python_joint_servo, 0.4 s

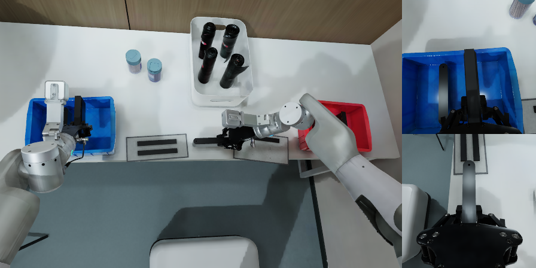R joints 76 9 -106 -33 49 2 58, 531 14 70, -3 60 -80, 100 6 0, 21. L joints -60 67 76 -82 -100 32 21, 547 440 126, 60 5 -80, 9 -100 0, 21. Camera 298 210 875, 29 -15 -94, -2 -99 15
right.servo_j([1.330, 0.161, -1.855, -0.572, 0.858, 0.040, 1.006])
right.gripper.move(0.021)
left.servo_j([-1.053, 1.165, 1.323, -1.437, -1.743, 0.563, 0.364])
left.gripper.move(0.021)

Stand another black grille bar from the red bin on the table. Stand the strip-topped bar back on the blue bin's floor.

right.servo_j([1.273, 0.094, -1.863, -0.426, 0.854, -0.032, 1.031])
right.gripper.move(0.009)
left.servo_j([-0.993, 1.112, 1.356, -1.364, -1.699, 0.474, 0.319])
left.gripper.move(0.008)
